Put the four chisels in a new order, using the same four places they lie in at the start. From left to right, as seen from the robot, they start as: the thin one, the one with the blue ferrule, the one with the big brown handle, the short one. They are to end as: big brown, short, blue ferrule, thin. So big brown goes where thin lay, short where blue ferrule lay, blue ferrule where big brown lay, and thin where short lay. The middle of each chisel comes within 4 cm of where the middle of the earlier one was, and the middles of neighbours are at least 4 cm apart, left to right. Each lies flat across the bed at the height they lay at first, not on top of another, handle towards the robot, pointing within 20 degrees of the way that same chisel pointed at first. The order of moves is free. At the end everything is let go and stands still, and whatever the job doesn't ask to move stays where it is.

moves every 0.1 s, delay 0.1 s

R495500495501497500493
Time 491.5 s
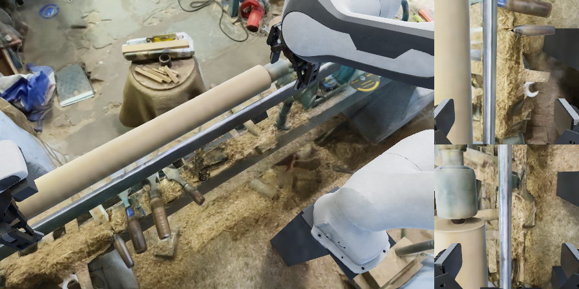C564 R541642366498600501553502415085e606559265 L410643282501600498556498417085e474558184

R489500491501495499493
R478500482503489499488
R469500474504484499494
R470500474504485499495
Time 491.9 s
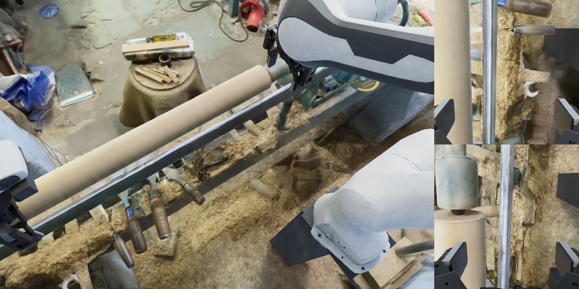C564 R538642364499600502558502418074e607559265 L410643282501600498556498417085e474558184

R468501471504483499494
R467502470504483500493
R468504470504483500495
R467504469504482500493
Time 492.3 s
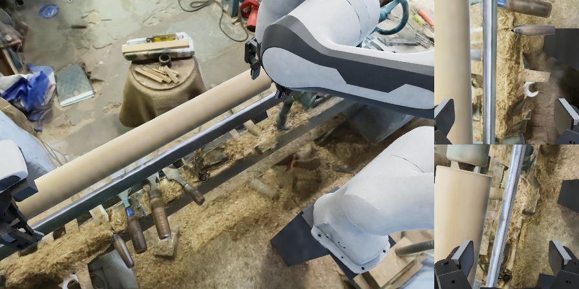C564 R528641356501600506571504429065e609560266 L410643282501600498556498417085e474558184

R466505468504481500493
R468505469504482500495
R467505469504482499493
R466505468504481499493
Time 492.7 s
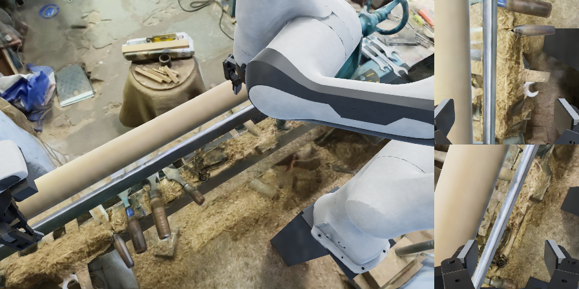C564 R517641346501599513583506445058e611560267 L410643282501600498556498417085e474558184

R467505471503482499493
R465506470503481499500
R463507469503481498500
R464507471502482498500
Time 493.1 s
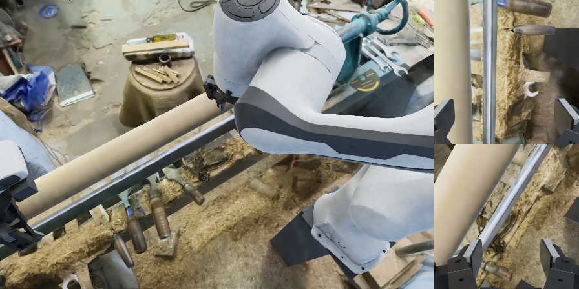C564 R507641338499598518592508462051e611559268 L410643282501600498556498417085e474558184

R464513470502483498500
R465519470502483498500
R468522471502484498500
R469527470502484497500
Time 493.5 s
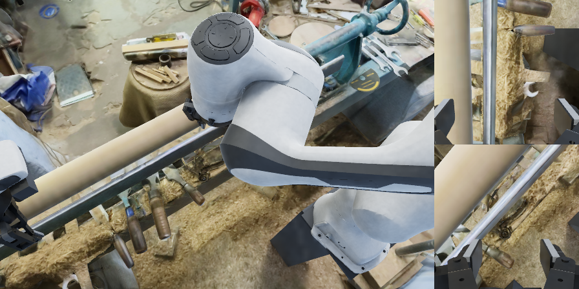C564 R499644330498598521597508476051e609558271 L410643282501600498556498417085e474558184

R471529470503484497500
R471531469503484497500
R479524479502488498500
R480524480503488497500
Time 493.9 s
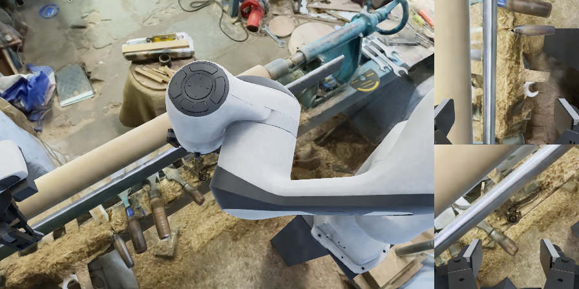C564 R490652319496597523599506492051e603555274 L410643282501600498556498417085e474558184

R478525480504487498500
R474528475504485498500
R479523479503489498500
R479525478503489497500
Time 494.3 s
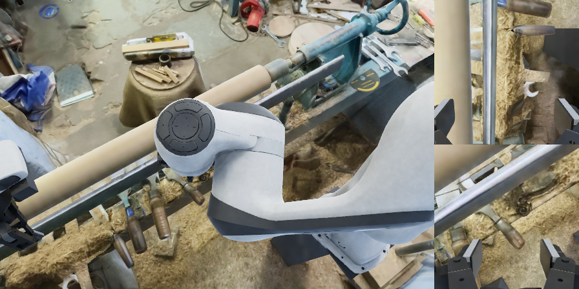C564 R485657313494596526600505503051e598554276 L410643282501600498556498417085e474558184

R476527478503489498500
R472530474504488498500
R471537475503489498500
R470541477502490498500
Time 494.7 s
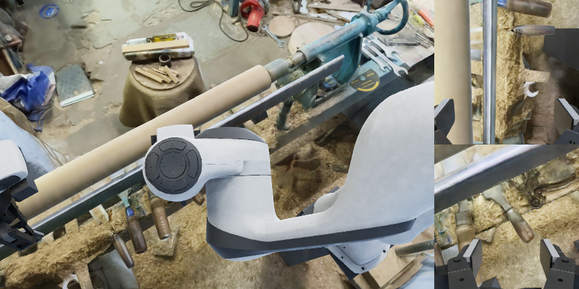C564 R480664306492595529599503516051e591552279 L410643282501600498556498417085e474558184

R470543482501492498500
R470546486500494498500
R470548488499495499500
R470550489499496499500
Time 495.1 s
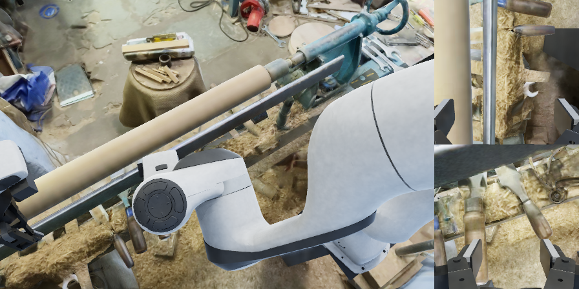C564 R472676301490594532597501526051e576552287 L410643282501600498556498417085e474558184

R476539491498497499500
R478537490497498499500
R479532491497498500500
R480530492
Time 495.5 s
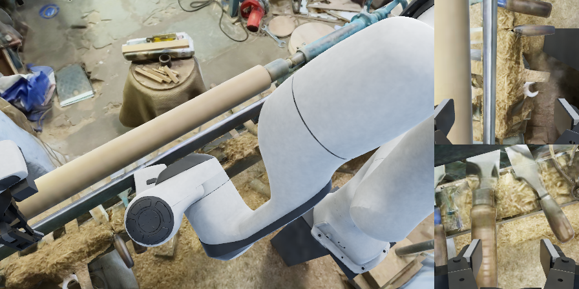C564 R468685299491594532596500529051e564553296 L410643282501600498556498417085e474558184

R482528493498499500500
R485525494
R487521495499499500500
R489518496
